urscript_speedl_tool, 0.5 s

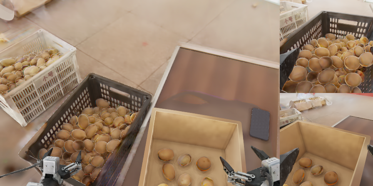R 273 665 364, -33 28 90, 94 2 34, 101. L -257 813 454, 10 27 96, 99 -2 -10, 101. Camera 926, 0 75 66, 100 0 0

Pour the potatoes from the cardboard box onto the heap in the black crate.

speedl(in_tool([0.007, -0.004, 0.047, 0.27, -0.04, 0.13]), a=5) # right
rq_move(0) # right
speedl(in_tool([0.025, 0.019, 0.003, -0.25, -0.06, -0.07]), a=5) # left
rq_move(0) # left
